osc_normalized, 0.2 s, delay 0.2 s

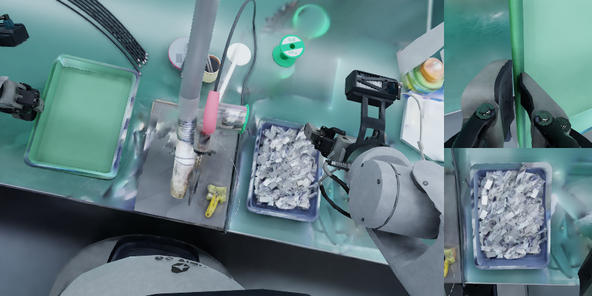R 393 -220 251, 59 1 -81, 1 -100 0, 109. L 354 306 144, 19 -38 -91, 2 -92 39, 3. Camera 143 33 859, 28 -10 -95, 19 -97 15

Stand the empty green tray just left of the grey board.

[0.000, 0.000, 0.000, 0.000, 0.000, 0.000, -0.74, 0.004, 0.011, -0.106, 0.001, 0.007, 0.002, 1.00]
